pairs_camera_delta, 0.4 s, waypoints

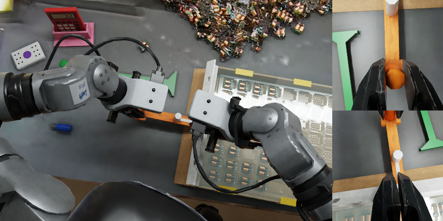R 54 22 654, -62 0 78, 31 -92 24, 4. L -43 -2 679, 44 30 85, -23 95 -22, 18. Camera 724, 0 -23 -97

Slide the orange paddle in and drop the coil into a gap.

R: position x=-7 y=+0 z=+5 rotation rx=+0.8 ry=-0.7 rz=-0.2 grip=-1 | L: position x=+0 y=+0 z=+0 grip=-18
